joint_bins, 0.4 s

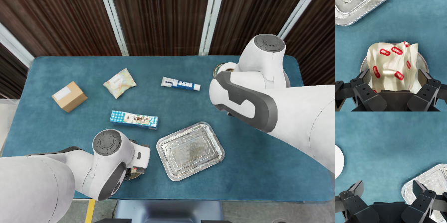R joints -5 8 5 -132 -1 140 54, 521 -250 142, 0 0 -100, -99 14 0, 85. L joints -16 2 -5 -168 2 170 31, 309 132 31, 0 0 -100, -99 14 0, 85. Camera 195 -28 834, 38 2 -92, 2 -100 -2

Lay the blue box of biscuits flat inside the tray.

132 129 134 126 127 131 139 255 127 109 126 126 120 111 133 254
